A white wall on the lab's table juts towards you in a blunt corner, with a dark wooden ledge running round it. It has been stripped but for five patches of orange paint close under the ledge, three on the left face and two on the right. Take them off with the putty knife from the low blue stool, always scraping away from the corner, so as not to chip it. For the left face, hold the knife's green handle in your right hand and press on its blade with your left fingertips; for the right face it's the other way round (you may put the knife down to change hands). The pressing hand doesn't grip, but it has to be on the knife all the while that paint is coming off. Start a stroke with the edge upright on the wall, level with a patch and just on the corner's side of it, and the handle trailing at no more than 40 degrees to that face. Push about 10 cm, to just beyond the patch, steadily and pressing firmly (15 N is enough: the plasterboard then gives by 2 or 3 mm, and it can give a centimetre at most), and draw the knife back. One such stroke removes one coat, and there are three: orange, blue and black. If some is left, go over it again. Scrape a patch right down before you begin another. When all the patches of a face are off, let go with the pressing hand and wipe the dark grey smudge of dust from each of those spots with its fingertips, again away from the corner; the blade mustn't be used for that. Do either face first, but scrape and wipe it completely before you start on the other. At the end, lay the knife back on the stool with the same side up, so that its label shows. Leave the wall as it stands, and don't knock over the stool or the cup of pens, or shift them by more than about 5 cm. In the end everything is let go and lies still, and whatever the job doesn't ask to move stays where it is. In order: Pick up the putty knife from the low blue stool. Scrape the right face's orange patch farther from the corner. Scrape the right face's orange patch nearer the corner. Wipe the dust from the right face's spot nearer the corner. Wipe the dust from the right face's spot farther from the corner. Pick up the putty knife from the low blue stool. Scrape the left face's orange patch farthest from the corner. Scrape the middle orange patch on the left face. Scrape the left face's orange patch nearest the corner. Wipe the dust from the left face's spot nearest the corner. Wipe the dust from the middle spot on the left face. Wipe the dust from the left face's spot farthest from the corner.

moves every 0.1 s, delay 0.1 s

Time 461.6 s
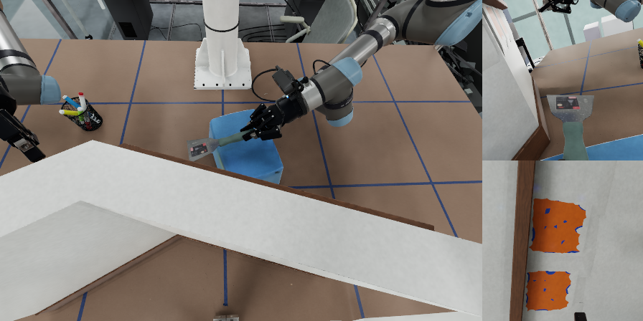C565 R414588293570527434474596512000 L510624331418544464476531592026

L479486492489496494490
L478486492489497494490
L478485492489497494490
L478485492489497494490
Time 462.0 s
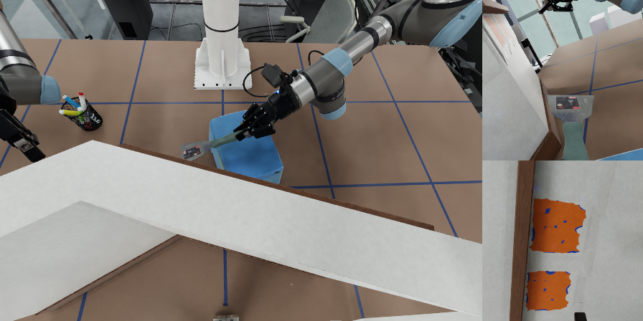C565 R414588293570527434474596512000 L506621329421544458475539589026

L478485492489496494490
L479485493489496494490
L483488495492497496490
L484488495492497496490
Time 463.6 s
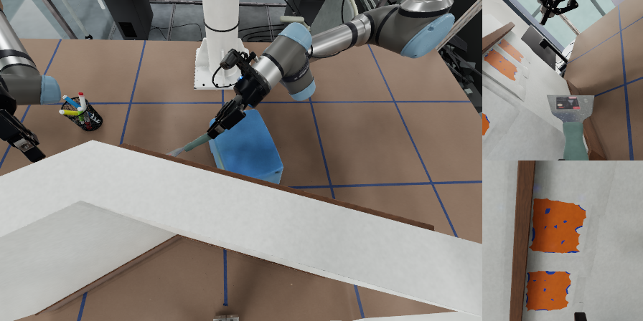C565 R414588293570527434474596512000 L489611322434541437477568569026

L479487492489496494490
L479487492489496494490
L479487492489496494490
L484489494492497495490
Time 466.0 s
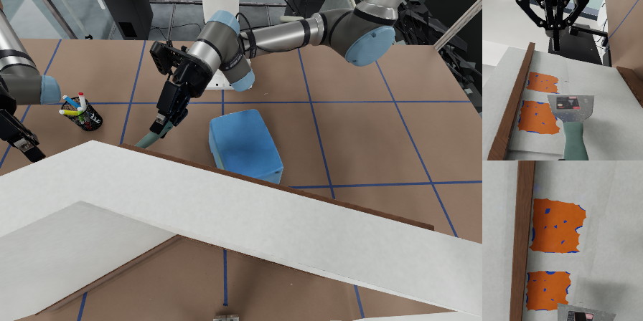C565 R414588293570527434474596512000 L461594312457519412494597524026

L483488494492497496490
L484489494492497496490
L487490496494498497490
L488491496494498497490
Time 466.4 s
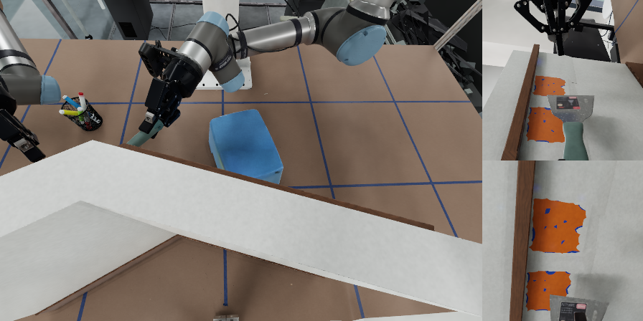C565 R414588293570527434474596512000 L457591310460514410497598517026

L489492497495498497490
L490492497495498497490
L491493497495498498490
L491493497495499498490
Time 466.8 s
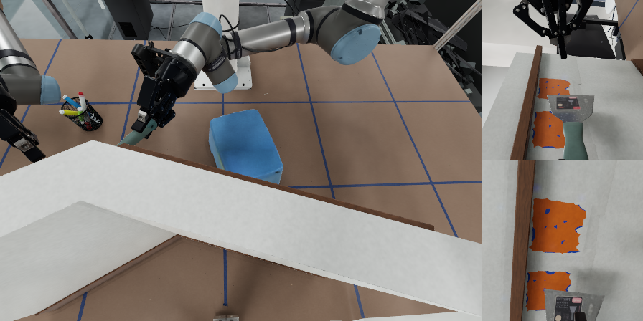C565 R414588293570527434474596512000 L455590309462512408500599513026

L492493497496499498490
L492494497496499498490
L493494498497499498490
L494494498497499499490
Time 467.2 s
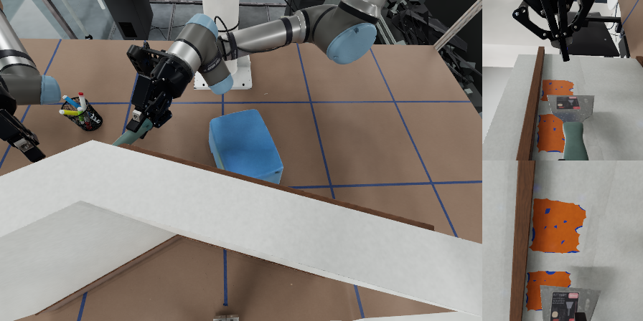C565 R414588293570527434474596512000 L453589309463509408501600509026

L494495498
L495495498498499499490
L495495499
L496496499498499499490
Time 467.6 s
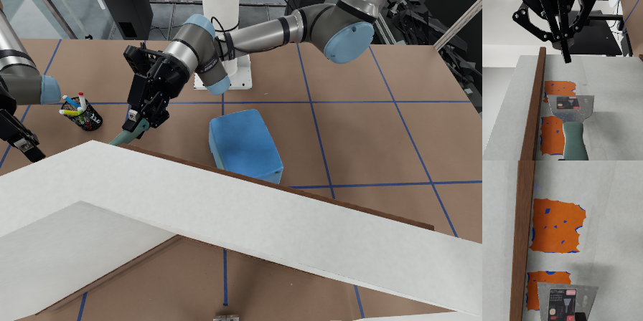C565 R414588293570527434474596512000 L452588308464508407502600507026

L496496499
L496496499498499499490
L496496499
L496496499498499499490
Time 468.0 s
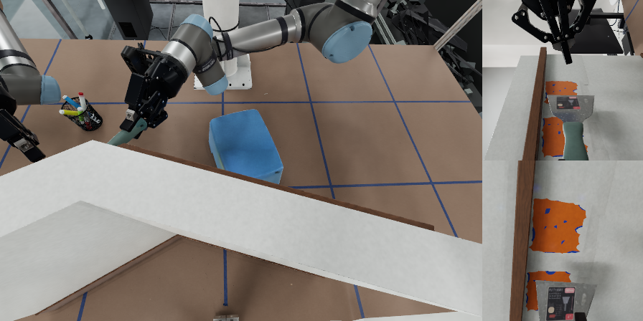C565 R414588293570527434474596512000 L451587308464507407504600506026

L496496499
L495496499497500499490
L495495499
L496496499
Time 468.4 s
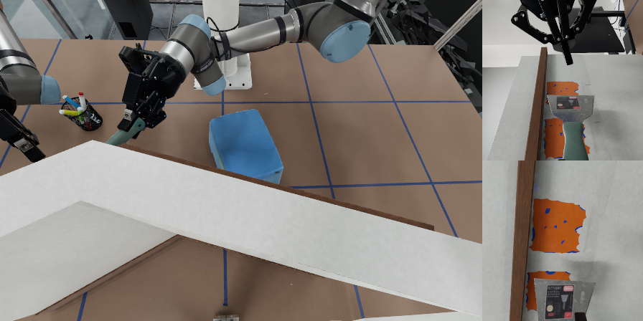C565 R414588293570527434474596512000 L450587308465506407505600504026

L497496499
L498497499
L499497500
L499498500
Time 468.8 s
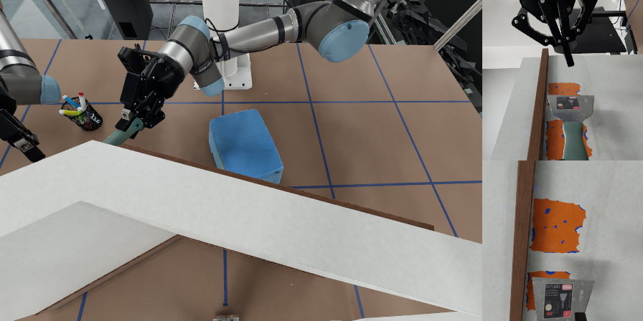C565 R414588293570527434474596512000 L450586307465505407505600503026

L499498500
L499498500
hold
hold
hold
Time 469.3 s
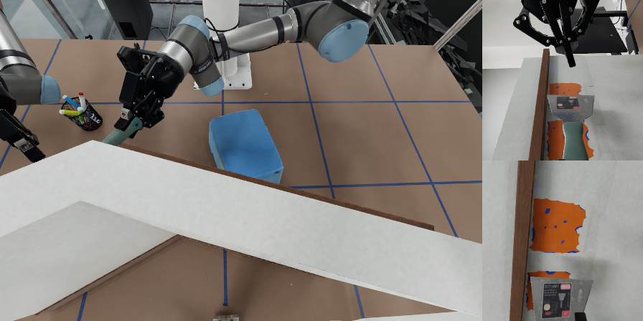C565 R414588293570527434474596512000 L449586307465504407505600503026

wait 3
R503500495501500499500 L502500497
R507501491501499498500 L503500495
R511501486501499496500 L504500493
R513500483501498495500 L505500490
R514500481501498495500 L506501489
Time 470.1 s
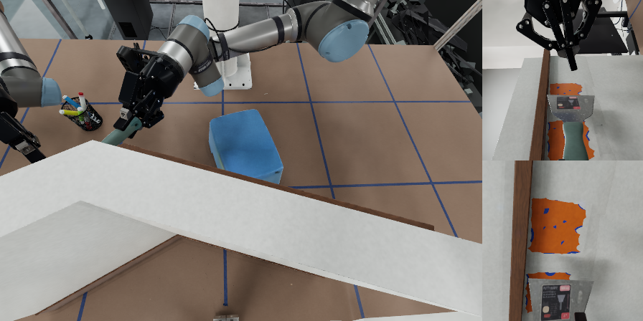C565 R415589291571527435476596513000 L449586307465504407505600503026

R513500483501498496500 L506502490
R513500483501498496500 L506502490500501500490
R514500483501498496500 L506501489
R514500482501498495500 L507501489
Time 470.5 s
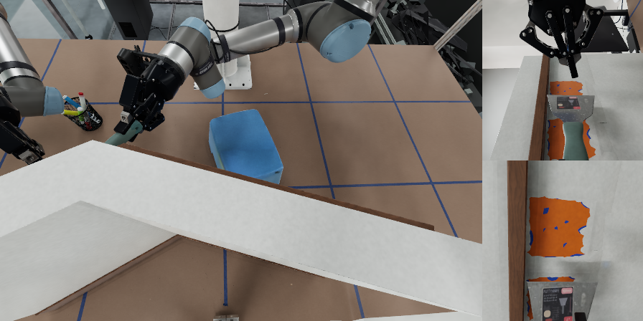C565 R418589287573525436479597513000 L450586305464504407505600503026

R515500481501498495500 L507501488
R515500481501498495500 L507501489500501501490
R513500483501498496500 L507501490
R513500484501499497500 L506502490
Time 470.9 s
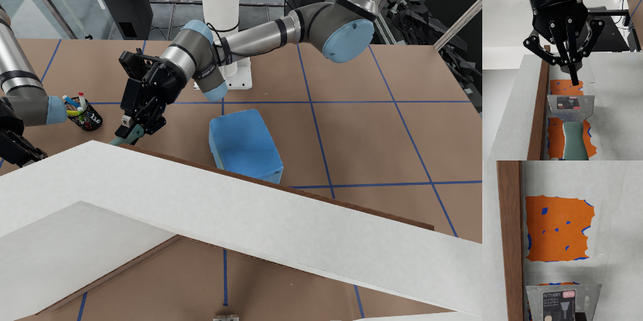C565 R422589283575522438483597514000 L451585303463504407504600503026

R512499486 L506502491
R512499487500499498500 L506502491
R511499488 L506501492
R510499488 L505501492
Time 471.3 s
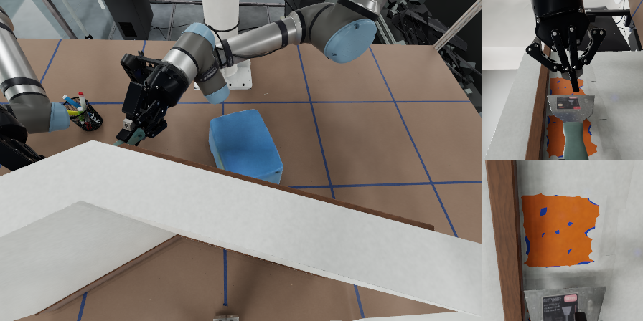C565 R424589280576521438484598515000 L452586301463504407503600503026

R509499489 L505501493
R509499490500500499500 L505501493501501500490
R508499491 L505501493
R507499492 L505501494
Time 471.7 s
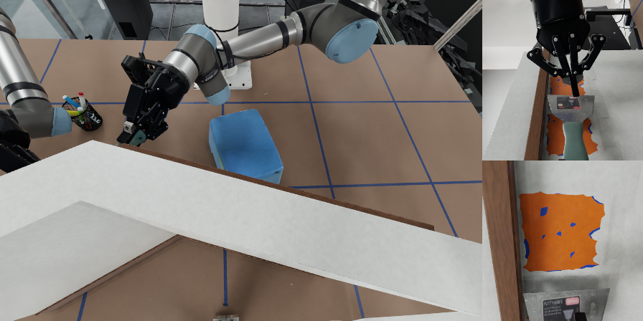C565 R427589277576521439485598514000 L453586300463504407503600503026

R506499493 L504500494
R506499494500500499500 L504500495
R505499495 L504500496
R505499495 L504500496
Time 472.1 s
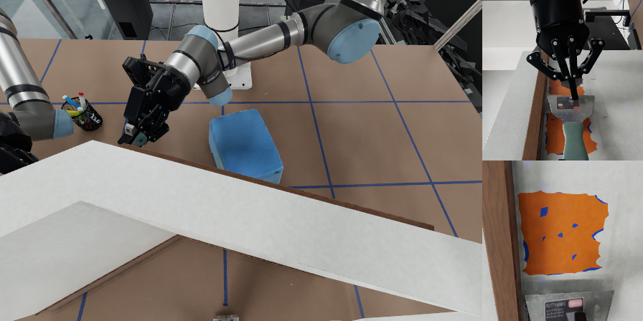C565 R428589275576520439486598515000 L453586299462505408503600504026

R504499495 L504501496
R504499496 L504500496
R504499496 L504500496
R503499496 L504501496
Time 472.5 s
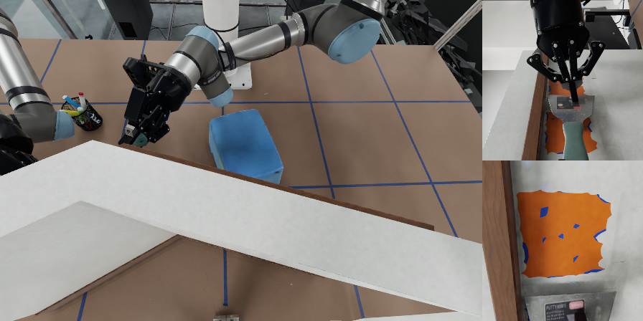C565 R429589274576520439486598515000 L454586298462505408503600504026

R503499497 L503501496
R503499497 L503501496
R502499497 L503501496
R503499496 L503501496
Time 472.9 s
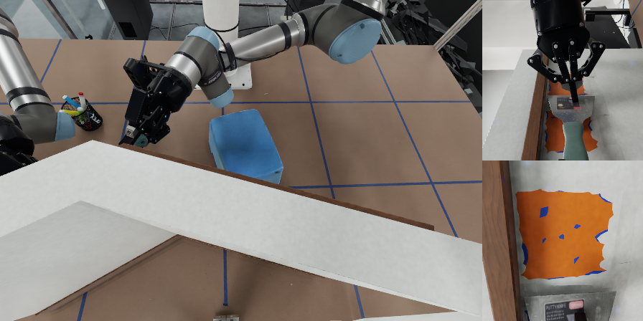C565 R430589273576520439486598515000 L454586298462505408503600504026

R502499497 L503500496
R502499497 L503500496
R502499497 L503500496
R502499497 L503500496
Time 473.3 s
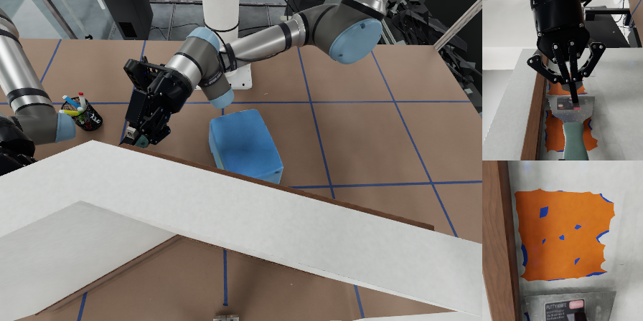C565 R430589273576520439486598515000 L454586297462505408503600504026

R502498497 L504501496
R502498496 L504501496
R502498497 L504501496
R501499497 L503501497
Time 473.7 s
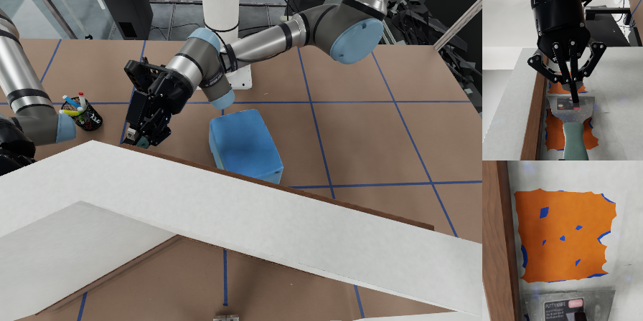C565 R431589272576520439486598515000 L455586296462505408503600504026

R501499498 L502501498
hold
hold
hold
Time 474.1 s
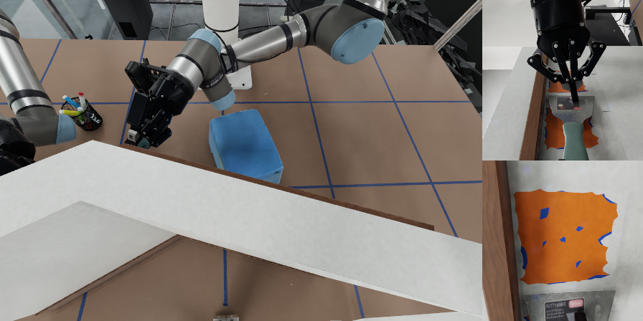C565 R431589271577520439486598515000 L455586295462505408503600504026

R501499499
R501499498 L501500499
R501499498 L501500498
hold
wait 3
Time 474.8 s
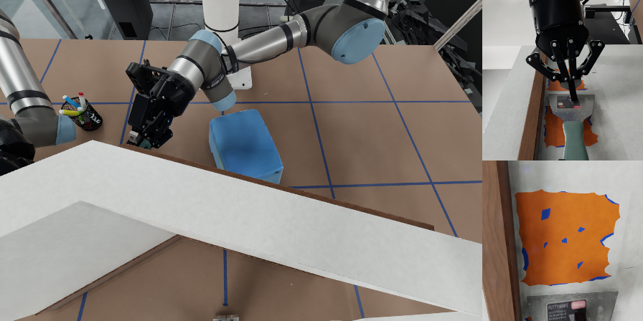C565 R431589271577520439486598515000 L456586295462505408503600504026

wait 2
R499498497 L497498498
R497497494 L495497496
R492497491 L490497493
R487497489 L485497491
R483498488 L482498489
R486499491 L484498491
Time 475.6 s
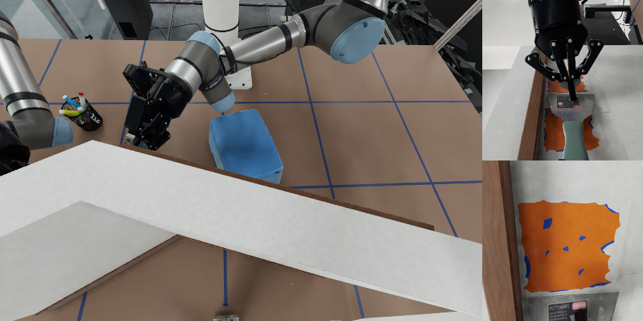C565 R429589269577520439486598515000 L454586293462505408504600504026

R485499490 L483498491
R484499490 L483498491
R483499489 L481498490
R486499491 L484498492
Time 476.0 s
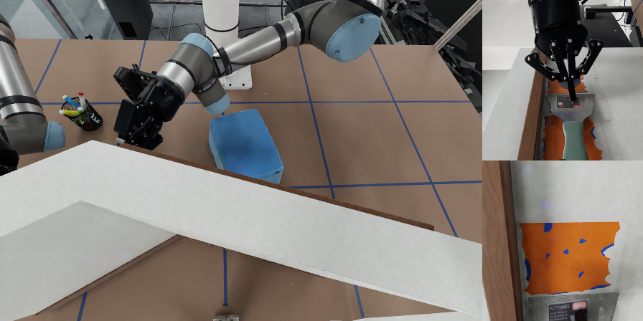C565 R425589267577520439486598515000 L450586291462505408504600504026

R485499490 L483498491
R484499490 L482498491
R482499489 L481498489
R486499491 L484498492
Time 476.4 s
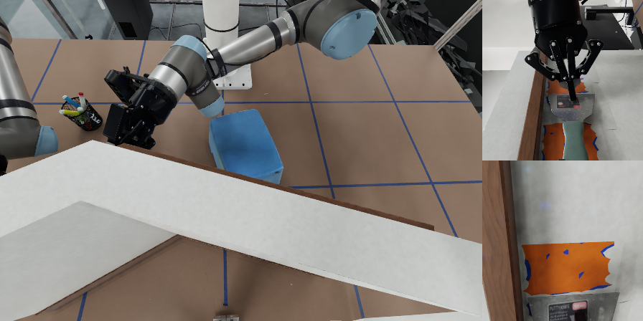C565 R422589265577520439486598515000 L447586289462505408504600504026

R485499490 L483498491
R484499490 L482498491
R483499489 L481498489
R486499491 L484498492
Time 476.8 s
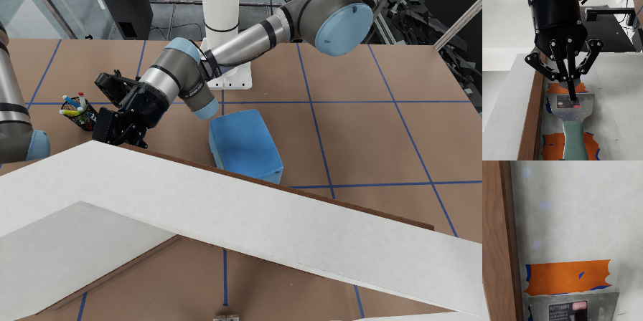C565 R418589262577520439486598515000 L443586286462505408504600504026

R485499490 L483498491
R484499490 L483498491
R483499489 L481498490
R486499491 L484498492
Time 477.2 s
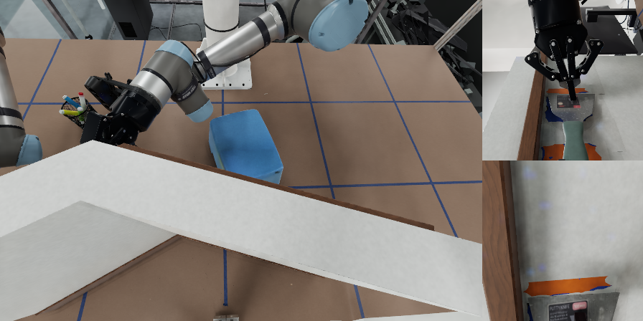C565 R414589260577520439486598515000 L439586284462505408504600504026

R487499496 L485498496
R488499501 L487498501
R497499506 L495498506
R504500510 L503498510
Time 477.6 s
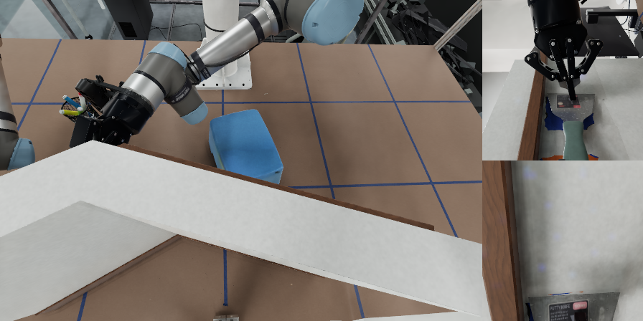C565 R410588259577520439486598515000 L435586282462505408504600504026

R511500512 L509499513
R516502513 L515501515
R520502514 L518502515
R521502515 L519501516
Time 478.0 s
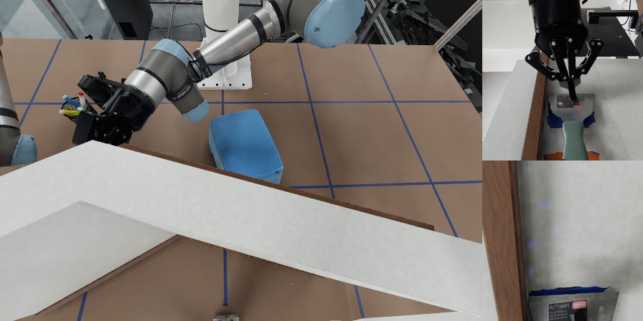C565 R412588261577520439486598514000 L437585284462505408503600504026

R521502515 L520501516
R522502515 L520501516
R518502513 L517501514
R518503512 L517501513
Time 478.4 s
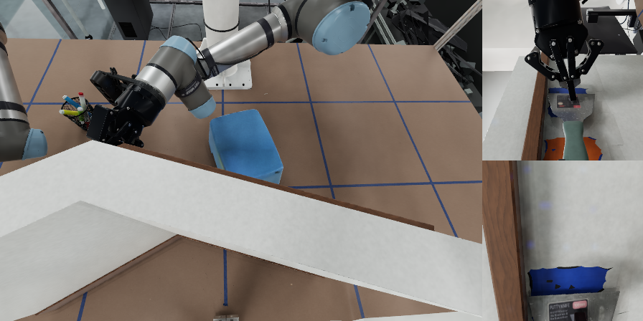C565 R417588264577520439486598514000 L442585288462505408503600504026

R519503512 L518501513
R520503512 L519501513
R522502512 L520501513
R523502512 L521501513
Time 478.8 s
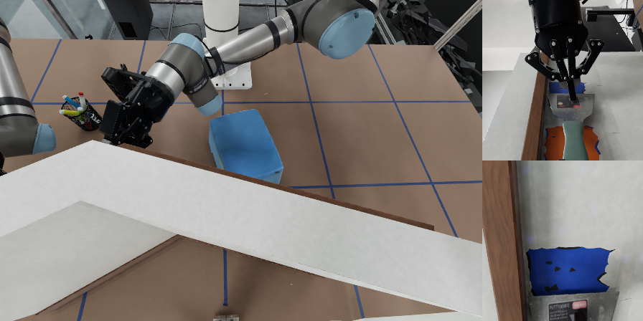C565 R421588267577520439486598514000 L446585290462505408503600504026

R523502512 L521501513
R523502512 L522501513
R523502512 L522501514
R519502511 L518501512
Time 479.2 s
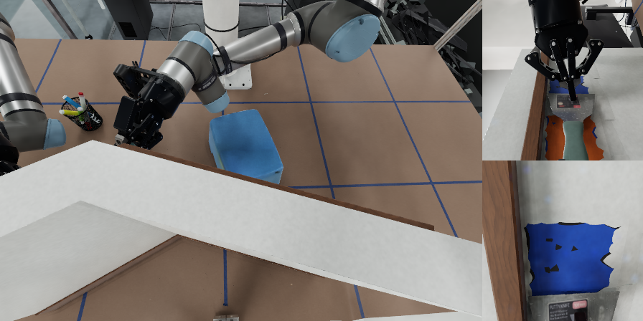C565 R427588269577520439486598514000 L452585293462505408503600504026

R514502506 L512501508
R508502502 L507500503
R504502498 L502500499
R502502496 L499500497
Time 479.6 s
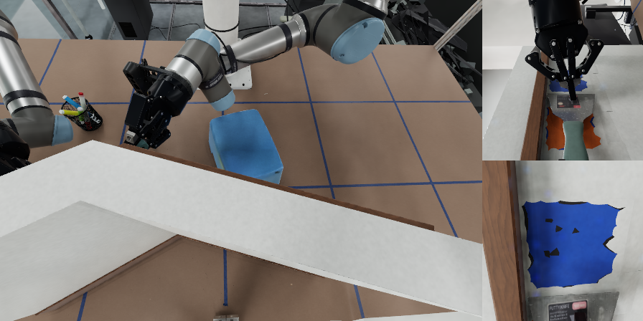C565 R430588271577520439486598514000 L455585294462505408503600504026

R496502493 L494500494
R490502491 L489500491
R485500489 L483499489
R487499491 L485498491
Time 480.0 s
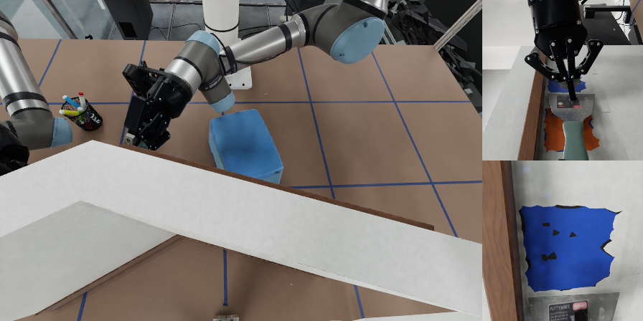C565 R429589269577520439486598515000 L454586293462505408504600504026

R486499490 L483498491
R485499490 L482498491
R483499489 L481498490
R486499491 L484498492
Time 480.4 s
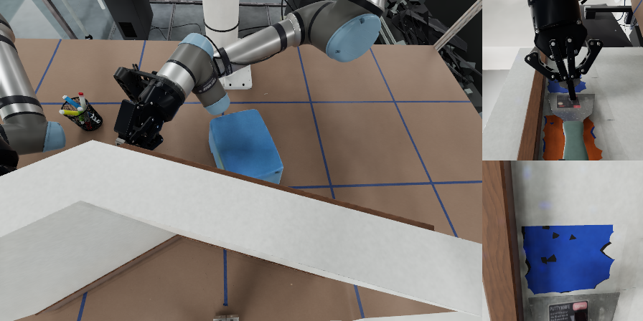C565 R425589267577520439486598515000 L451586291462505408504600504026

R485499491 L483498491
R484499490 L482498491
R483499489 L480498490
R486499491 L484498492
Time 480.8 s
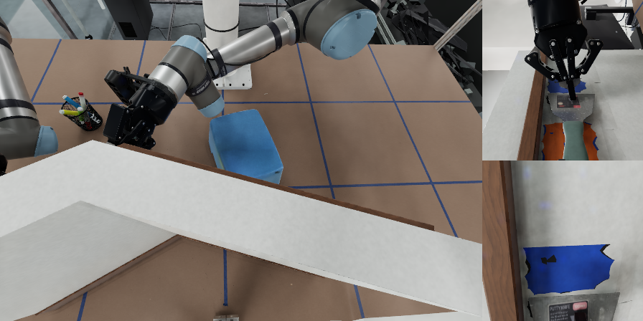C565 R421589265577520439486598515000 L447586288462505408504600504026

R485499490 L483498491
R485499490 L482498491
R483499489 L481498490
R486499491 L484498492
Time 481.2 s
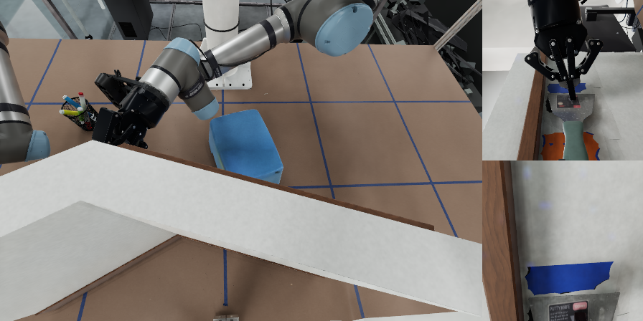C565 R418589262577520439486598515000 L443586286462505408504600504026

R485499491 L483498491
R484499490 L482498491
R483499489 L480498490
R486499491 L484498492
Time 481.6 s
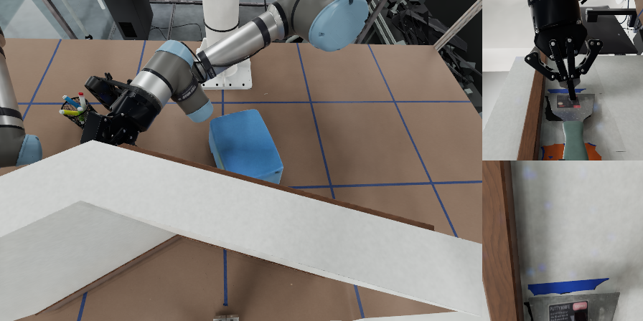C565 R414589260577520439486598515000 L439586284462505408504600504026

R487499496 L485498496
R489499501 L487498501
R497499506 L495498506
R504500510 L502498510
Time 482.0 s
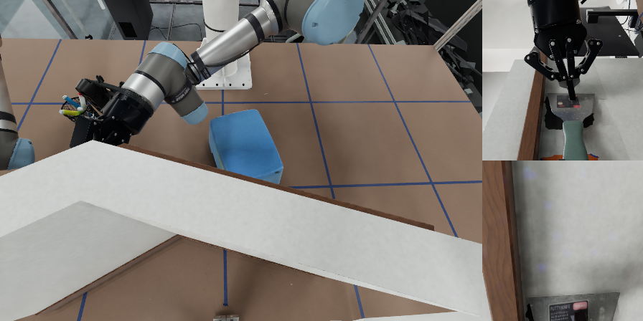C565 R410588258577520439486598515000 L436586282462505408504600504026

R511501513 L509499514
R516502514 L515501515
R520503515 L518502516
R521502515 L519501516
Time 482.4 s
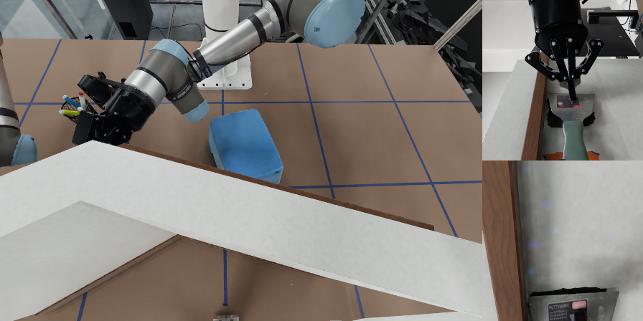C565 R412588261577520439486598514000 L437585284462505408503600504026

R521502515 L520501516
R521502515 L520501516
R518502512 L517501513
R518502512 L517501513
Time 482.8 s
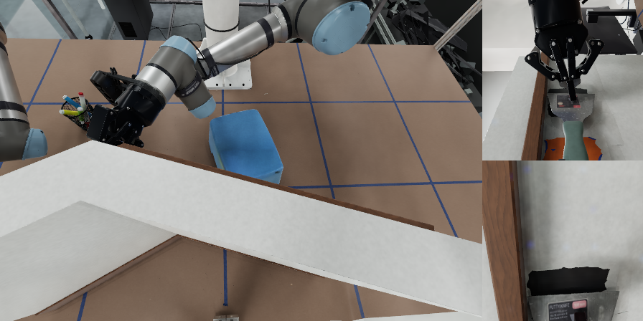C565 R417588264577520439486598514000 L442585288462505408503600504026

R519502511 L518501512
R521503512 L519501513
R522503512 L521501513
R523503512 L521501514
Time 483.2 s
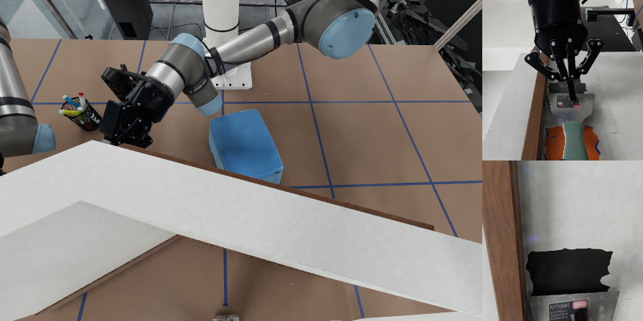C565 R421588267577520439486598514000 L446585290462505408503600504026

R523502512 L521501514
R523502512 L521500514
R523502512 L521500514
R519502511 L518501512
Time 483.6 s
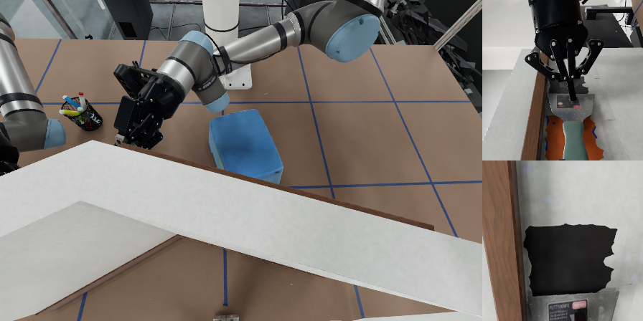C565 R427588269577520439486598514000 L452585293462505408503600504026

R514502506 L512501507
R508502502 L507501503
R504502498 L503501499
R502502495 L500501496
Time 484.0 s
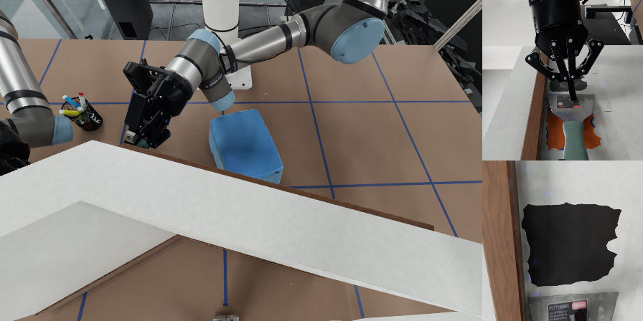C565 R430588271577520439486598514000 L455585294462505408503600504026

R496502493 L494500493
R490501490 L489500490
R485500489 L483499489
R487499491 L485498491
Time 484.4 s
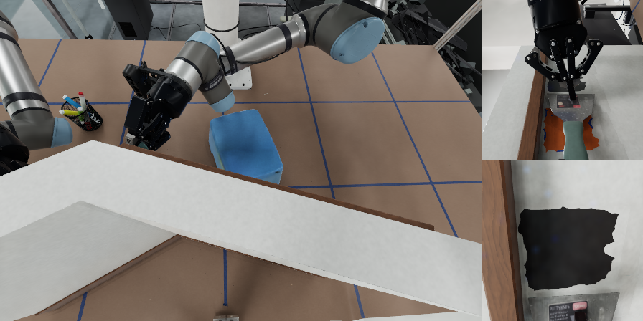C565 R429589269577520439486598515000 L454586293462505408504600504026

R486499491 L483498491
R485499490 L482498491
R483499489 L481498490
R486499491 L484498492
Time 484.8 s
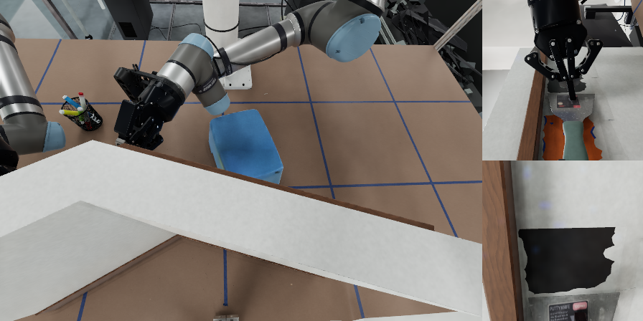C565 R425589267576520439486598515000 L451586291462505408504600504026

R486499491 L483498491
R485499490 L482498491
R483499489 L480498490
R486499491 L484498492
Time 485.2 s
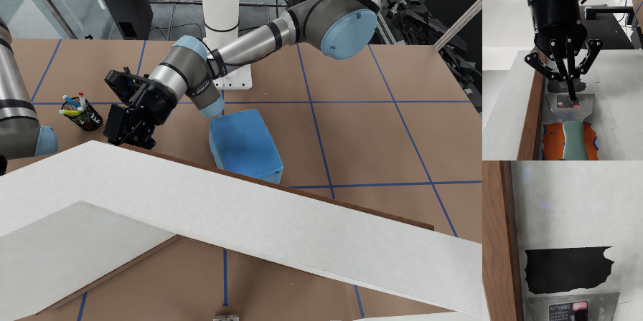C565 R422589264577520439486598515000 L447586288462505408504600504026

R485499491 L483498491
R485499490 L482498491
R483499489 L480498490
R486499491 L484498492
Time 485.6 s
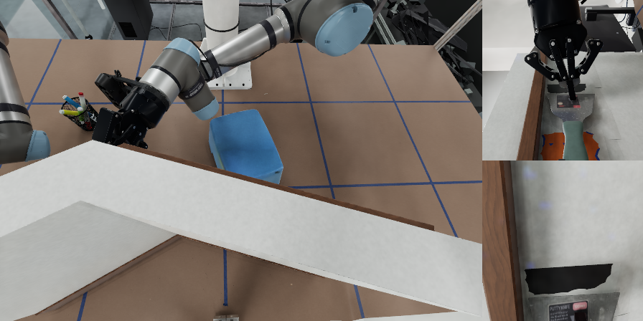C565 R418589262577520439486598515000 L443586286462505408504600504026

R485499490 L483498491
R485499490 L482498491
R483499489 L481498490
R486499491 L484498492
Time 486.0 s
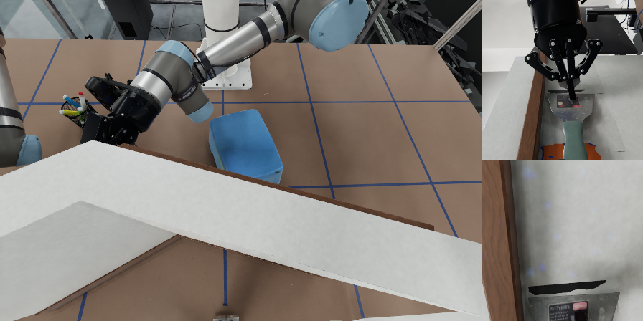C565 R414589260577520439486598515000 L439586284462505408504600504026

R487499497 L485498497
R488499502 L486498502
R497500507 L495498507
R504500510 L502498511
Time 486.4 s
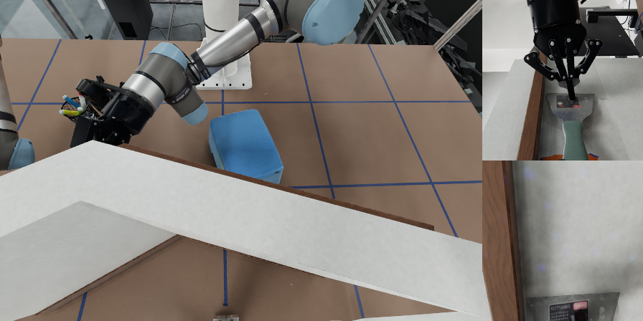C565 R410588258577520439486598515000 L436586282462505408504600504026

R511501513 L509499514
R516502513 L515500515
R519502514 L518501515
R521502515 L519501515
